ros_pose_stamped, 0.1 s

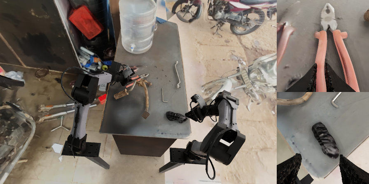R 215 -306 123, 21 56 -80, 66 -69 -31, 64. L 508 69 14, 40 -62 -68, -85 -52 -4, 15. Camera -162 -9 922, 53 1 -85, 6 -100 2
right_pose: {position: {x: 0.2150, y: -0.3056, z: 0.1234}, orientation: {x: -0.896, y: -0.312, z: -0.204, w: 0.242}}
right_gripper: {position: 0.0642}
left_pose: {position: {x: 0.5084, y: 0.0692, z: 0.0139}, orientation: {x: 0.794, y: -0.455, z: 0.358, w: 0.183}}
left_gripper: {position: 0.0149}

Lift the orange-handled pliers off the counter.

right_pose: {position: {x: 0.2059, y: -0.2932, z: 0.1414}, orientation: {x: -0.857, y: -0.421, z: -0.197, w: 0.222}}
right_gripper: {position: 0.0650}
left_pose: {position: {x: 0.5181, y: 0.0816, z: 0.0323}, orientation: {x: 0.803, y: -0.451, z: 0.339, w: 0.190}}
left_gripper: {position: 0.0000}
